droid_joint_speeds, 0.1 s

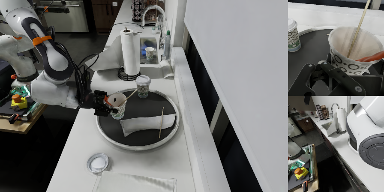R joints -36 24 0 -112 95 130 50, 658 -289 172, 84 33 -43, 36 -93 -3, 77. Camera 865 -895 755, -10 76 -64, 99 13 0

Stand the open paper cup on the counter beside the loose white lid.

[-0.04, -0.12, -0.05, -0.17, 0.39, 0.21, -0.14, 0.13]
